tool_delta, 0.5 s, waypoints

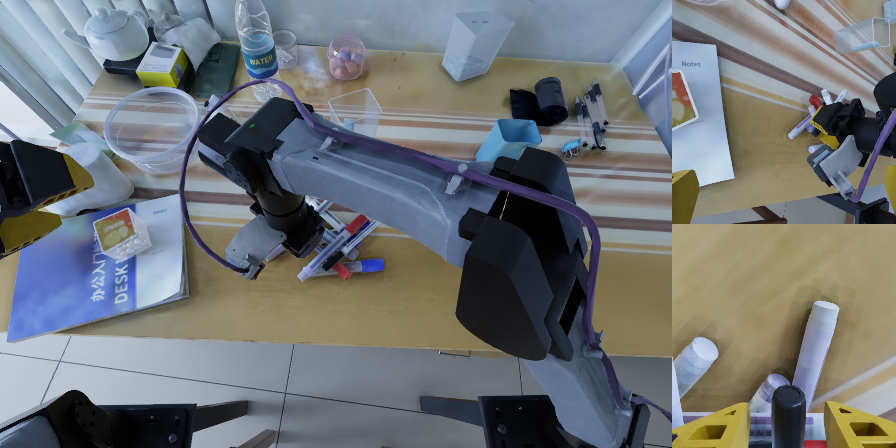R -64 504 218, -1 100 1, -77 -1 64, 34. L -297 328 184, 51 70 51, 75 -65 15, 93. Camera 545, 1 90 43, 100 -1 0

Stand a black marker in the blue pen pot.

R500499501501500500466 L500500500
